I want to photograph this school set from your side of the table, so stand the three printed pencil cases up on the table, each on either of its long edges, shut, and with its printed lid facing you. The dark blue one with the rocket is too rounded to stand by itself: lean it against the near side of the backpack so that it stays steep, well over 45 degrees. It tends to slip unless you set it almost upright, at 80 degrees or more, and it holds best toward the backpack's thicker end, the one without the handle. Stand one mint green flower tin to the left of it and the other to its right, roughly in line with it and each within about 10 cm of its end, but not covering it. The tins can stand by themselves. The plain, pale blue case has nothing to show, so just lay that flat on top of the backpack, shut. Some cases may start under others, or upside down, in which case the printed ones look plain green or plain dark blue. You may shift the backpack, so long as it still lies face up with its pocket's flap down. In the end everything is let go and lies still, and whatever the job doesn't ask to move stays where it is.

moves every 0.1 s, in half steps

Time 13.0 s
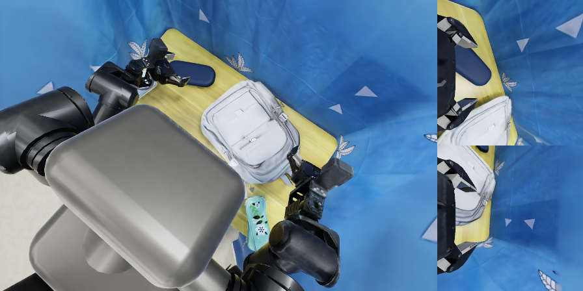C583 R576650264545557569584498446107e514646168 L469682353569557545554501416107e394642254

L476518497495502510500
L451538493492504521500
L453536496493504519500
L457538491492504524500e454476536
L450544489488506532500e449474548
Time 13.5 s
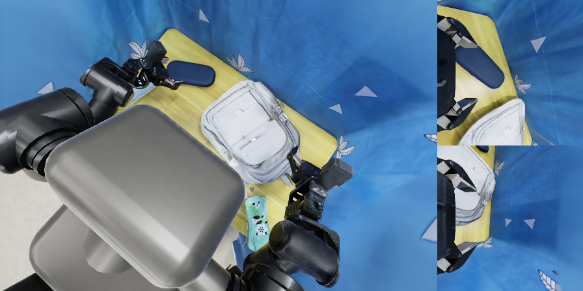C583 R576650264545557569584498446107e514646168 L459691351558572539551504414107e387639259

L440542487487506536500
L440536490485504535500
L466518495490502519500
L463510501492500515500
L442518498487496522500
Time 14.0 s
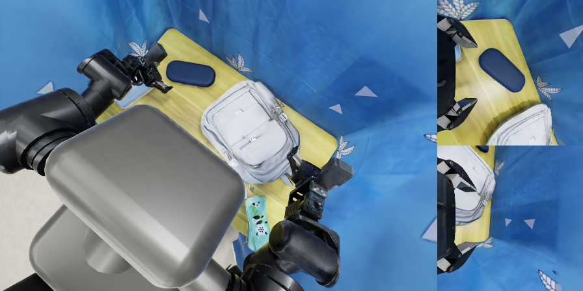C583 R576650264545557569584498446107e514646168 L445698349540587529549506413107e381635269

L443514503490496522500
L446510503489496518500
L436512504485494519500
L430512509486492520500
L431510513486490518500
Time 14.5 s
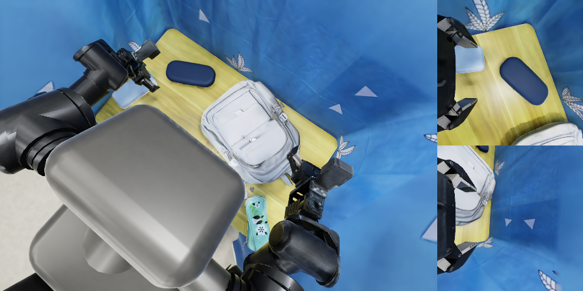C583 R576650264545557569584498446107e514646168 L431701349524595520552505415107e377632277

L430512512485490516500
L434510513488492514500
L454506509492494510500
L464512505492494510500
L471518504491494508500
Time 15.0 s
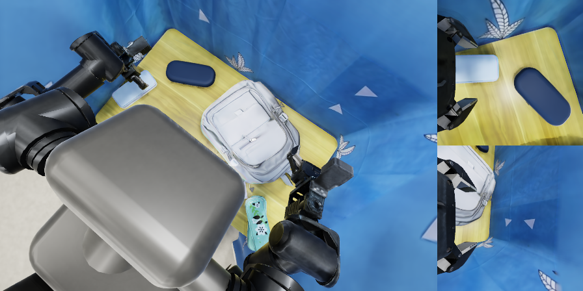C583 R576650264545557569584498446107e514646168 L416705351511599510558502419107e375628283

L476518506491496508500
L480514505493496507500
L484510503496498504500
L489510502496498504500
L489508502
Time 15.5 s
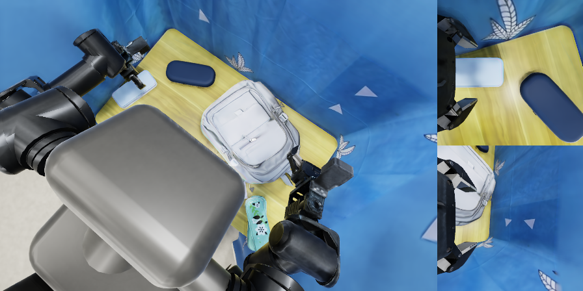C583 R576650264545557569584498446107e514646168 L411708352506600506560501420107e376627287

L491506502497498503500
L490508501496498504500
L491508502
L494504503
hold
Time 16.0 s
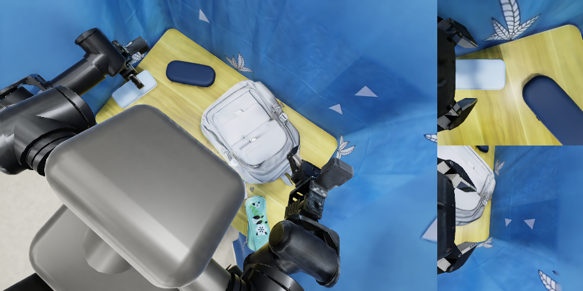C583 R576650264545557569584498446107e514646168 L409710352504600504561500421107e376627288

hold
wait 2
L488526487503500495500
L479550473508498488500
L476544468505496490500
L487538485
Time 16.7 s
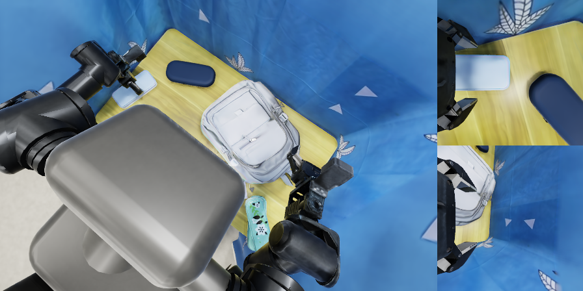C583 R576650264545557569584498446107e514646168 L407717349510599508561500421107e376629280

L499540501
L504538499
L506530500
L504518502
L503512500
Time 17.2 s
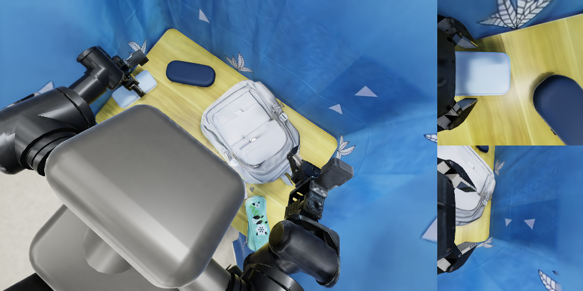C583 R576650264545557569584498446107e514646168 L407724349510599508562500421107e378632280

L503506500500500500467
L503504500500500500467
L503502500500500500475
L501502499500500500480
L501502499500500500479
L501500499500500500479
L501478499
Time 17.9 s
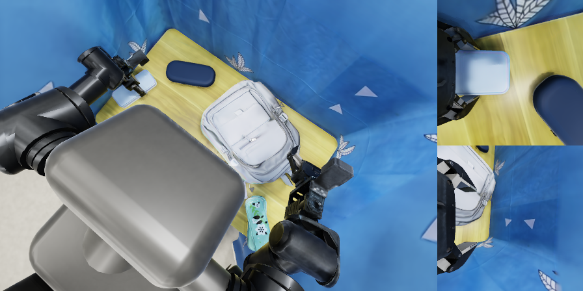C583 R576650264545557569584498446107e514646168 L407724349510599507562499421095e378631281

L501454499
L513432502501510499490
L524424503501520499490
L544444495499526496490
L560466492497528494490
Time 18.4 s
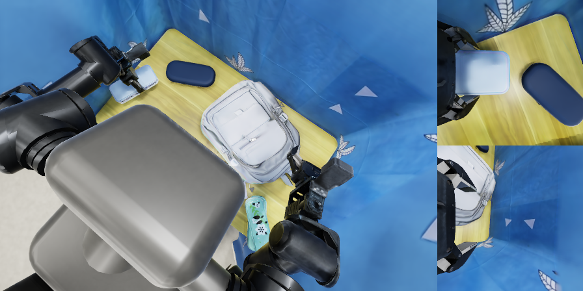C583 R576650264545557569584498446107e514646168 L414710348514599505550497414095e373626283

L562480488497526494490
L566482489500524494490
L570484485500524494490
L573484486499524493490
L547488493499516496490
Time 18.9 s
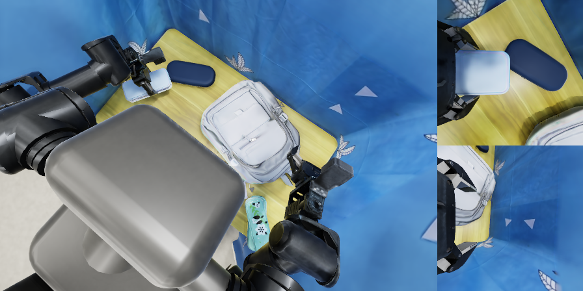C583 R576650264545557569584498446107e514646168 L430707344519598500532494405095e374624289

L547488493500516494490
L562488488500520494490
L573486486500522494490
L548490494502514496490
L549490491502514496490
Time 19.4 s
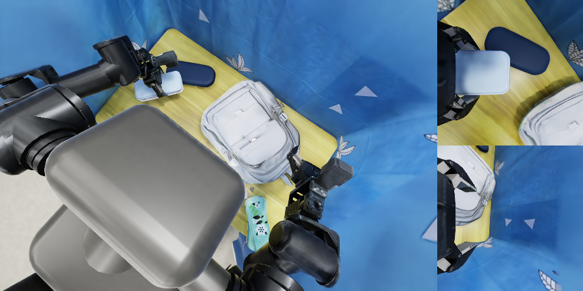C583 R576650264545557569584498446107e514646168 L443705342523597497519493402095e377625294

L560490486502520496490
L573486483502522496490
L549490491503514497490
L550490490503514497490
L559490485503518497490
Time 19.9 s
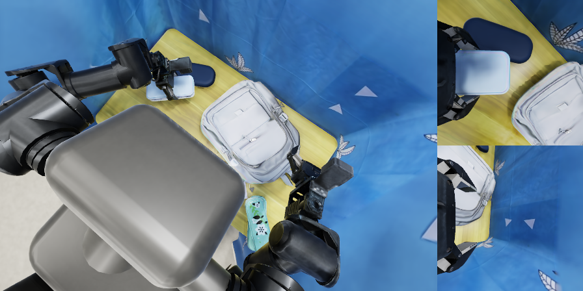C583 R576650264545557569584498446107e514646168 L458703337525597495503494400095e383627300

L572486481502522496490
L547490490502514496490
L547490490503512497490
L559492482504516499490
L575490476503522497490
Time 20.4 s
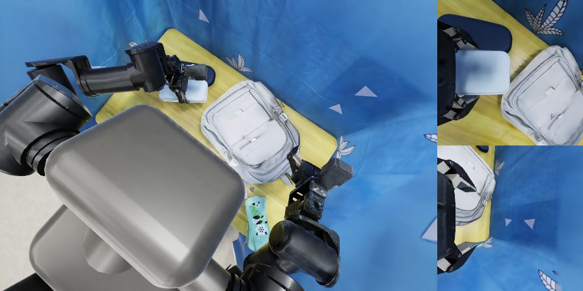C583 R576650264545557569584498446107e514646168 L472702333525596493488496401095e390629306

L550490484500514497490
L547490487501512499490
L559492482504516499490
L574490474504520499490
L546492486503512500490
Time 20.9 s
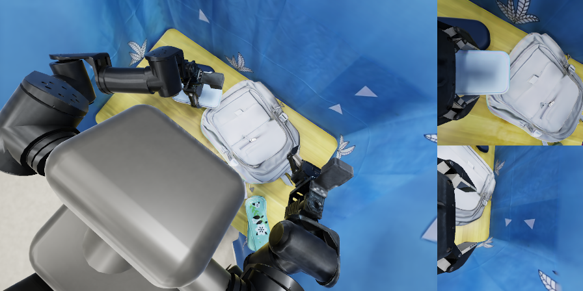C583 R576650264545557569584498446107e514646168 L486700328525596491474498403095e401631311

L548492484504512499490
L556494479504516502490
L571490468504520502490
L547490487506512500490
L546492483504512502490
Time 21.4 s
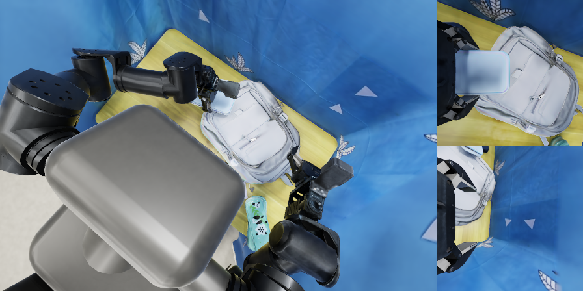C583 R576650264545557569584498446107e514646168 L499699323522597492462501407095e413632315

L555494477504516504490
L571490468505520503490
L545492484504512502490e547504501
L544492480505514503490e551502500
L551496470507516507490
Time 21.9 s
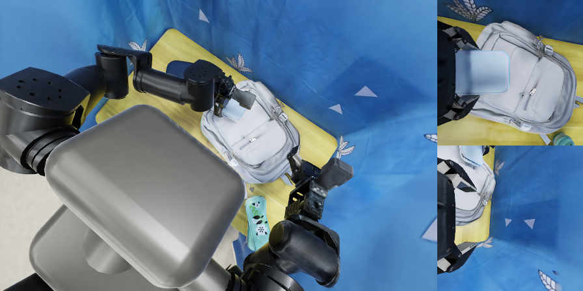C583 R576650264545557569584498446107e514646168 L511698316517598494450503414095e427632317

L569492463507520507490
L545492481505514503490
L541496482505514506490
L542500475507516510490
L550496472508516509490
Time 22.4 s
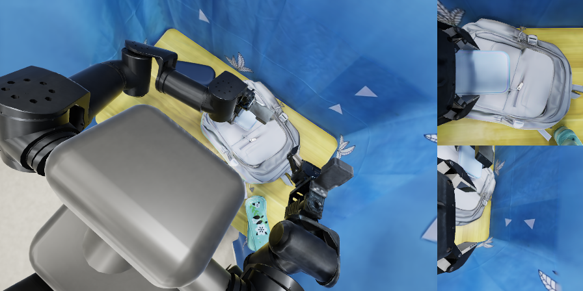C583 R576650264545557569584498446107e514646168 L523697309510599496438503422095e444629317

L538498479507514507490
L520498490504508504490
L513504494503508503490e516504488
L512512492503510506490e516506485
L511516485500508506490
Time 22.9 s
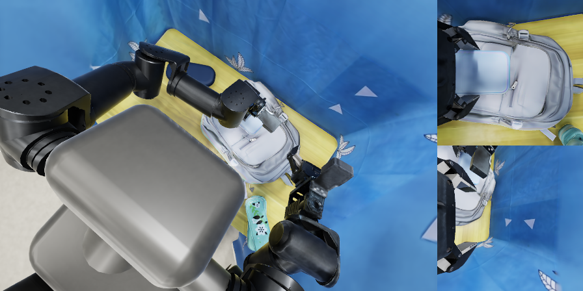C583 R576650264545557569584498446107e514646168 L528698306505600499431503428095e452628315

L509512489501508504490
L510508493503506503490
L509506492503506503490
L509506492500506503490
L509506495500506503490
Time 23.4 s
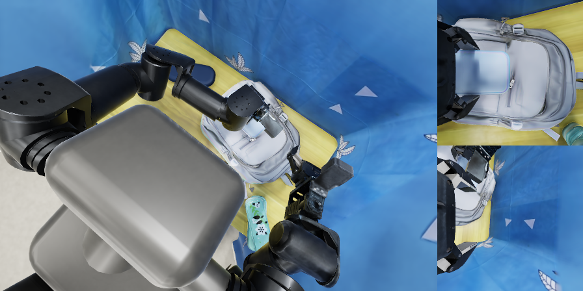C583 R576650264545557569584498446107e514646168 L531701304502600500426501432095e456628313

L506504497501504501490
L503500497
hold
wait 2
L503508497
L503516497
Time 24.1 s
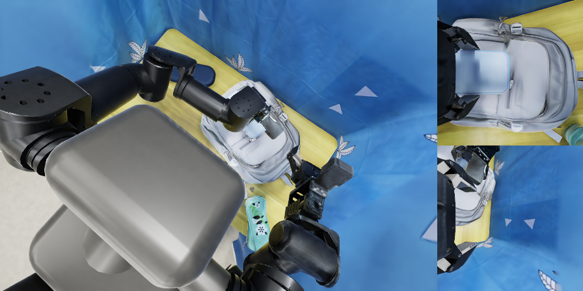C583 R576650264545557569584498446107e514646168 L531702303501600501425502434095e457628312

L500520497
L499514499
L500512497
L500512497500502500490
L499512496
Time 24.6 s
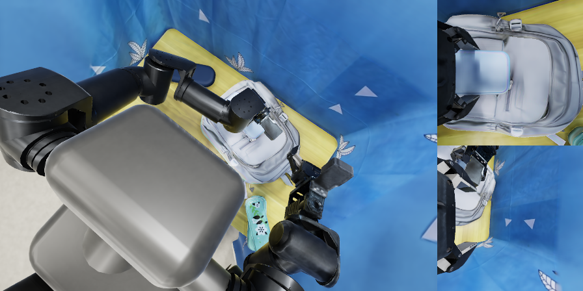C583 R576650264545557569584498446107e514646168 L532706303501600501425502434095e457629311

L500512497
L500510497
L497506497499500501514
L499502499499500501512
L499502499500500500510
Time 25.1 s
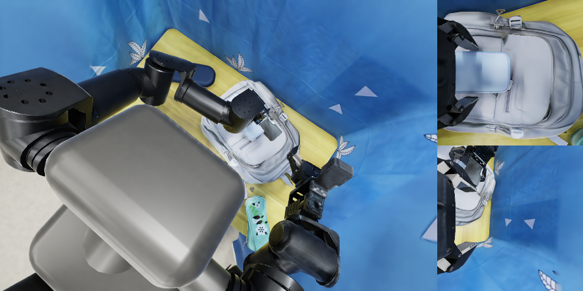C583 R576650264545557569584498446107e514646168 L532707303501600501425501434105e457629310

hold
hold
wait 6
L500480500
L500460500
R495508488500504503500 L504444504
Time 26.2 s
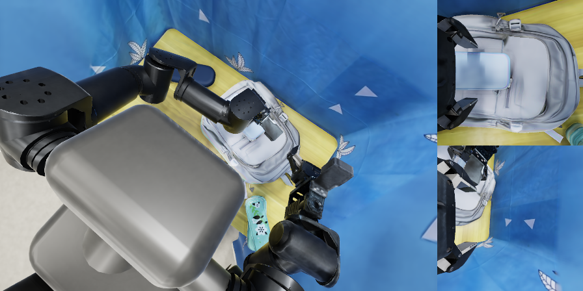C583 R575650263545557569584499446107e513646167 L531702302501600500425501434106e457628312

R490514480501510504500 L504438504
R479530462501520507500e444478456 L504462504
R469542450499524511500e429466442 L504486504
R470550446498522513500
R467546451499526514500
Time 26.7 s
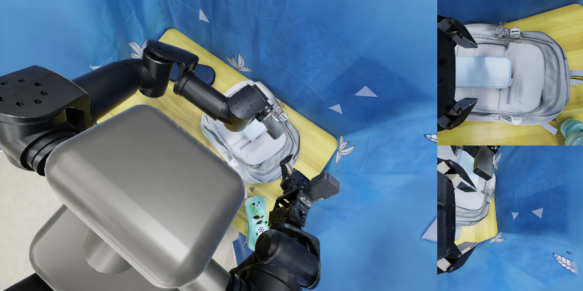C583 R572656255553558562574504433107e500641159 L532696303501600501425501434106e458625315

R462550448499530514500
R468538464499520511500e457460458
R465542461499522514500e466456456
R470542452501532513500
R459550448500534518500 Le496510493
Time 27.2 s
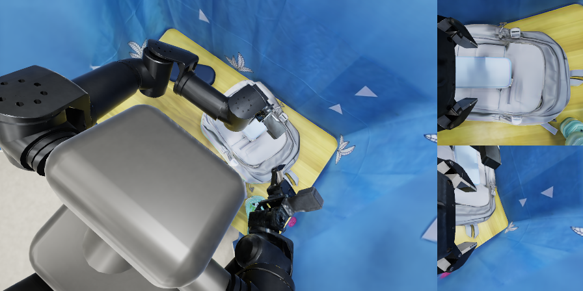C583 R565665245561563548554511417107e484631152 L532696303501600501425501434106e458625315

R460546450500534518500e459450472 Le496510493
R466540450503534519500e476456468 L499504496
R466538453503534519500
R470534452502534517500
R470530457505534517500e490470480
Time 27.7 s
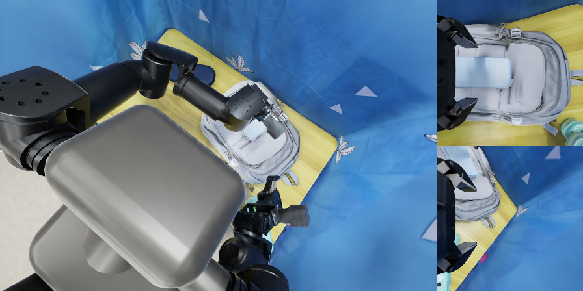C583 R558674231564571528518522404107e475620147 L532696303501600501425502434106e457626314

R474528456505534517500e495474480
R473528457505532517500
R475524458505532517500
R477524456506534519500e498482489
R480520456506534519500e504486486
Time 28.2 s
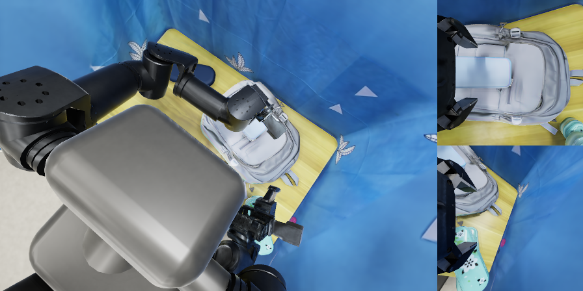C583 R553679221560579514487527405107e473615144 L532696303501600501425501434106e457626314

R480520459505532517500
R481518461505532517500
R481518461506534519500e503492492
R485516460505534517500e508494488 Le496508493
R484516461505530517500 Le496510493
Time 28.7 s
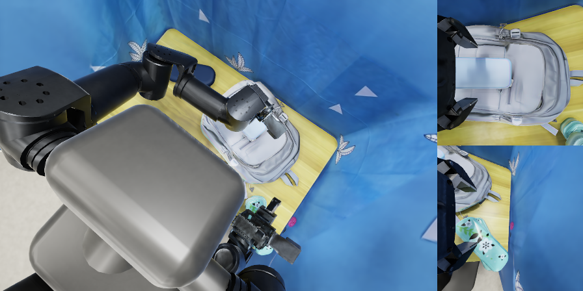C583 R548684210547588501451527417107e473613143 L532696303501600501425502434106e457627313

R485516462506532519500 L497504497
R488514460506534519500e505496493
R491512463506534516500e512498489
R491512463505532517500
R491514463506532519500
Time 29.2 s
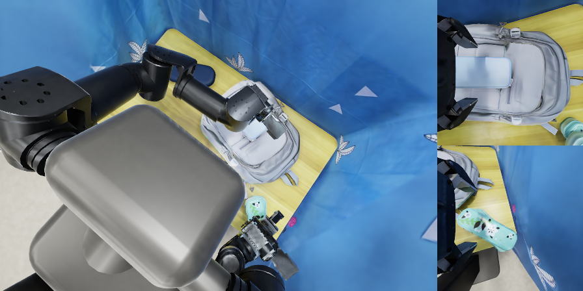C583 R544687201530595495424520438107e473612143 L532696303501600501425501434106e457627313

R494512463505534517500e513502491
R494514463505534517500e524506484
R495516470506530516500
R497516470503528516500
R499514474504526513500e525510489
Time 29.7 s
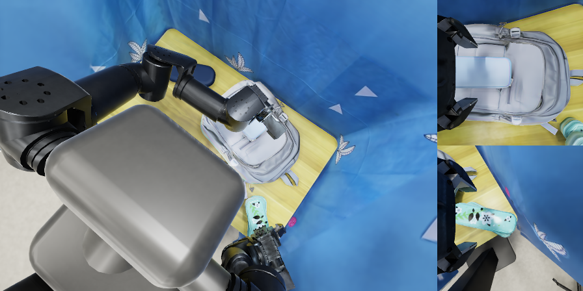C583 R542691192512599493407509464107e475614142 L532696303501600501425501434106e457628313

R502512482504522510500e535506479
R499512490502514509500
R502512493501512507500
R500512494501510507500e532506485
R503510495501510504500e541502477
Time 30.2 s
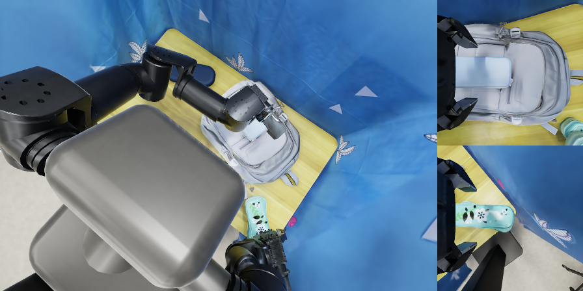C583 R542694189504600494403502477107e482616139 L532696303501600501425501434106e457628313

R502510496501508504500
R499512496503510506500
R500508497501506504500e533500483
R501504499e534496481
hold
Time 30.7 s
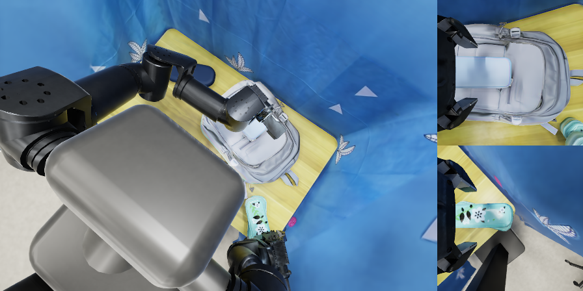C583 R542696188500600495402499482107e488616136 L532696303501600501425501434106e457628313

hold
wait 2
R506526500497500497500
R511554501495498497500
R506560500e537522502
R504554502e541514495
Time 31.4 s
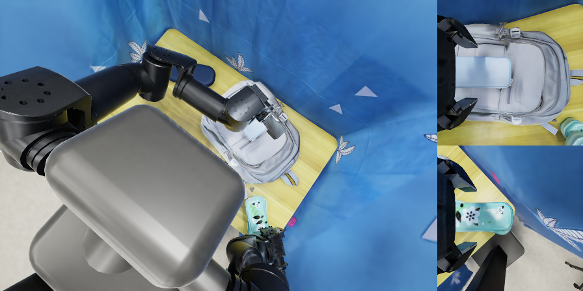C583 R543706188502600493402500481107e492620137 L532696303501600501425501434106e457628313

R503538497
R501528499
R500518500
R500512500e525498491
R500506500500500500460e525496489
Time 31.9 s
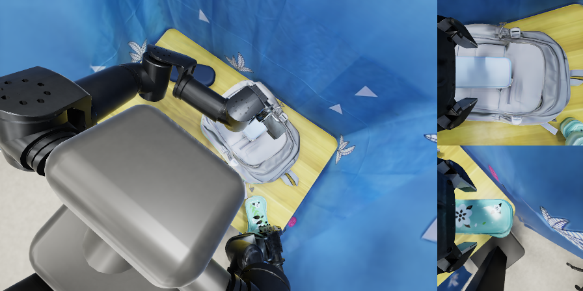C583 R543711188502600493402500481107e496621137 L532696303501600501425501434106e457628313

R501502499500498500460
R500500500500500500463
R501500499500500500483
R500500497500500500482
R500500500500500500482
R499478499
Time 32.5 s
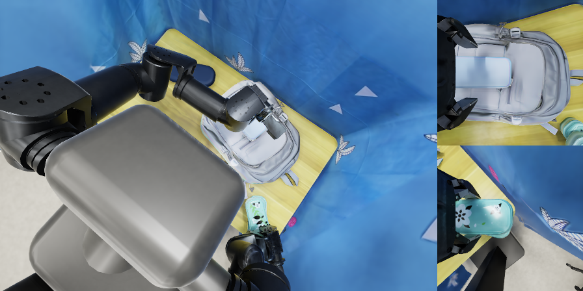C583 R543711188502600493402500481079e497621136 L532696303501600501425501434106e457628313

R500454500
R501436507505492493490 L492492500497496497469
R499430514508486488490 L483484496495492494469
R495458507505490493490e506468476 L487490498496494496477
R492478524508484490490e508478485 L483486496493492493495
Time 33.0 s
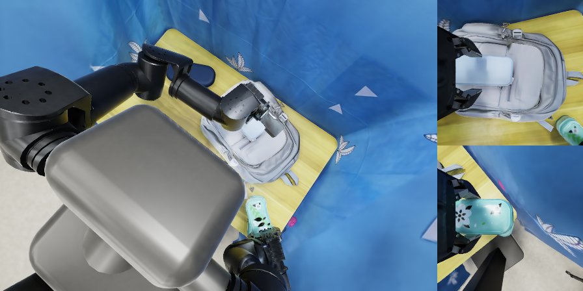C583 R544698191509600497404508474079e498614131 L529694302504600498428502431076e452629314

R493478546512474484490 L473478494491486487500
R487478560514470482490 L469476495490484482500
R487482566514470482490 L471478491490486482500e434530489
R485488570512470484490 L471480494488486484500e436532482
R488490573515470484490 L469482490487486485500
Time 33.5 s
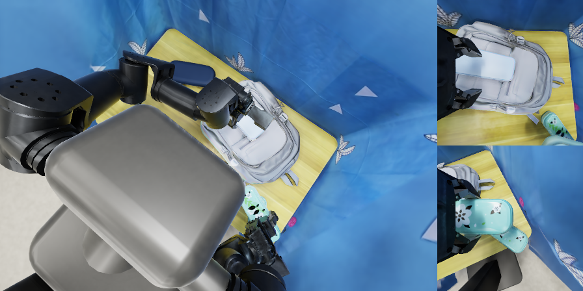C583 R542694207524596514417528452079e499612130 L522688301519598491438505422076e438634313

R492496545510482491490 L483488496492490491500
R492496542508484490490e493508507 L483488496492490491500
R492492563512476484490e494514511 L478482496491488487500
R492496548510484491490 L480488496492492491500
R492498548510484491490 L482488495492492491500e465522470
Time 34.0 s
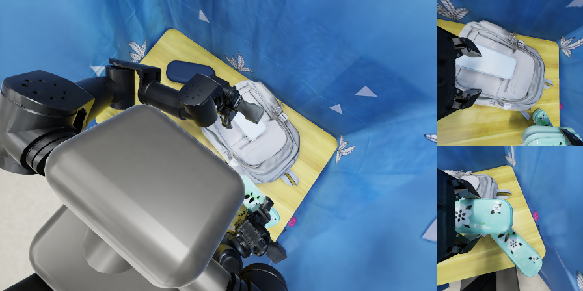C583 R540692218530592525428539443079e499614131 L518685301528595487444505417076e429637310

R494494565515476484490 L480482496489488488500e457524461
R492496548510482491490 L482492492490490492500
R493496546509484489490 L482488498493492493500
R492492563515478484490 L479480497491490490500
R490496549512482489490 L483486499490492492500e472514469
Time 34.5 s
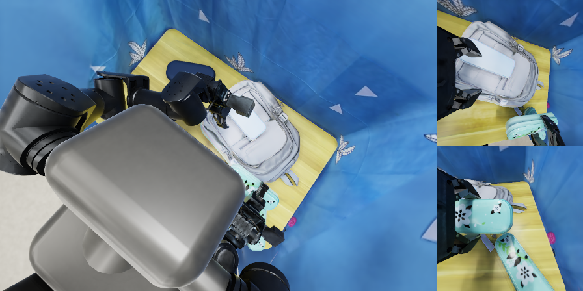C583 R538691233535583542446555436079e502618133 L513680300538591482452503412076e419641303

R493496549512482489490 L485486498490490492500e474516462
R491492565517478482490 L481482493488488489500
R495494548511484488490e501516513 L485486495490492492500
R492496548512484489490 L485486498492490494500
R494490565518480484490 L482480498488488492500
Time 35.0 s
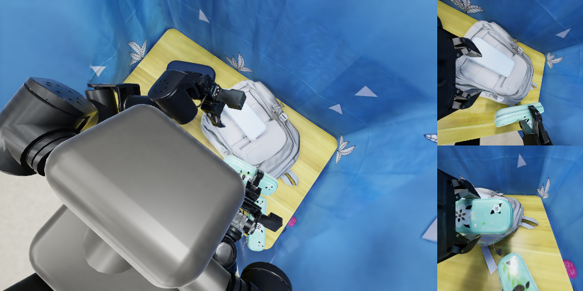C583 R536690245536574556462567436079e504622135 L510677300545587479459499409076e413644296

R492494548512486489490 L486484496492492494500
R493492549513486488490 L487484498492492494500e488512463
R489490566519480483490 L485480498488488492500e486512454
R493494549513484488490 L488488495489490494500
R493492549513486488490 L488486495490492495500
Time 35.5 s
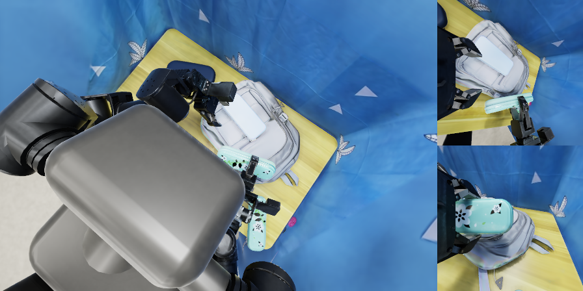C583 R533688259535561572482579442079e507628140 L505673299552582475468492406076e409646288

R489486563519482483490e503526527 L488480495488490495500
R490490549513486488490 L490484498490492495500
R493490549513488488490 L492486497490490495500
R488484564519484483490 L490484495486488496500
R491486553515488487490 L493486495489492497500
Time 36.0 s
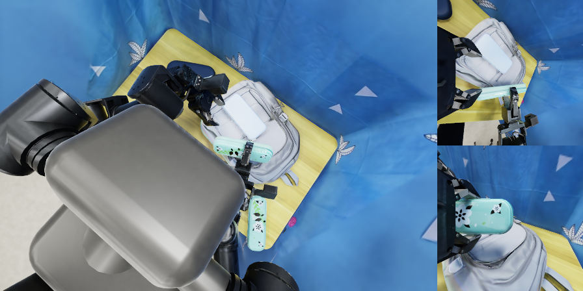C583 R530685273531545584501588452079e509634147 L503669299556578472475483405076e407647283

R493486555514490485490 L496490498492492497500e503506476
R488482564517486482490 L497492494489490497500e506508473
R487484563515486487490 L499494493489490497500
R493484552512490489490 L502496496492492497500
R493486544509494492490 L504500496495494497500
